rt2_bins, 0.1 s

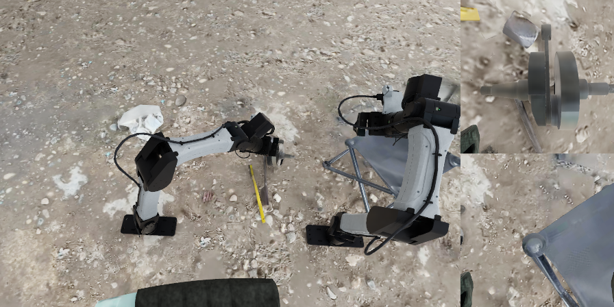R 273 -386 310, 47 1 -88, 0 -100 -1, 98. L 293 -76 124, 34 -46 -82, -29 -88 38, 98. Camera -180 25 936, 48 3 -88, 6 -100 0

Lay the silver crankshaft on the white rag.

0 128 128 128 128 128 128 0 128 128 128 128 128 128 0
